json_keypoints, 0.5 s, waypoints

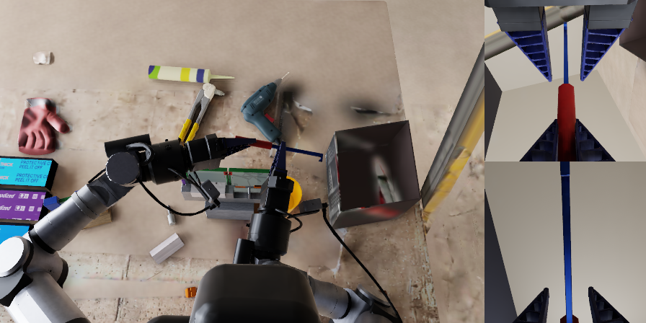R 460 -87 356, 97 -23 12, 15 14 -98, 36. L 467 -18 368, 25 -96 -10, 15 14 -98, 16. Camera 55 -18 1173, 41 2 -91, 2 -100 -1
{"right": {"points": [344.1, -59.9, 342.5, 456.0, -90.9, 383.9, 464.4, -83.0, 329.0]}, "left": {"points": [436.5, 97.4, 379.9, 469.6, -15.5, 350.0, 464.3, -20.6, 385.2]}}

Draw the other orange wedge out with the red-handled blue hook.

{"right": {"points": [297.2, -64.1, 309.0, 411.6, -60.8, 354.9, 420.1, -61.4, 299.1]}, "left": {"points": [436.6, 86.3, 388.3, 459.6, -26.2, 352.1, 453.8, -31.5, 370.4]}}
